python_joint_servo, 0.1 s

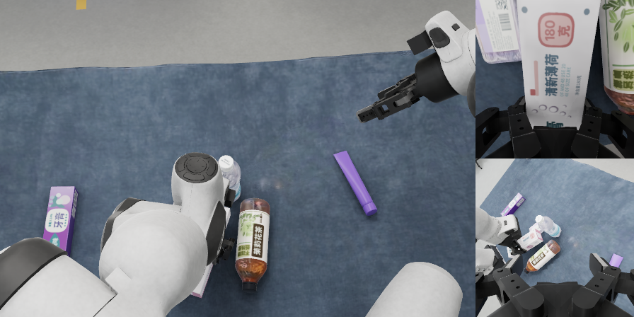R joints 49 -65 -60 -141 -15 110 -73, 386 -291 366, 14 63 -76, 63 -65 -43, 85. L joints 38 -14 -84 -161 -34 148 -35, 259 35 63, -11 4 -99, -42 -91 1, 55. Camera -117 4 1195, 46 -5 -89, -12 -99 0
right.servo_j([0.856, -1.140, -1.055, -2.465, -0.257, 1.914, -1.281])
right.gripper.move(0.085)
left.servo_j([0.668, -0.251, -1.469, -2.808, -0.586, 2.592, -0.603])
left.gripper.move(0.055)

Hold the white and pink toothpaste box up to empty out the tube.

left.servo_j([0.082, -0.679, -0.863, -2.873, -0.896, 2.317, -0.326])
